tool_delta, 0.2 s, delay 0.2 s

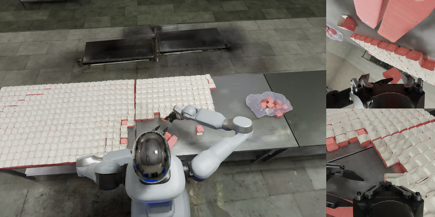R 7 1278 682, -58 77 25, 39 -1 92, 2. L -1 1286 613, 57 23 79, -77 49 41, 79. Camera 1428, 0 85 52, 100 0 0

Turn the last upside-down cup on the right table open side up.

R526520542507489476498 L502501501498500427501
